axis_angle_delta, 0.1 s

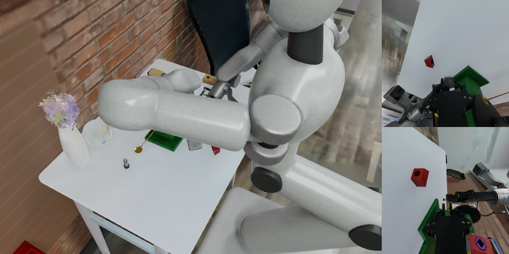R 314 -36 79, 8 97 -23, 2 23 97, 13. L 303 0 86, -2 -22 -97, 76 63 -16, 31. Camera -76 710 983, 32 -60 -73, -88 -47 0

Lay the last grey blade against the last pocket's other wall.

right position: 0.1 0.1 0.1; rotation: 0.71 0.30 -0.64 0.2; gripper: 0.0
left position: 0.0 0.0 0.0; gripper: 0.0
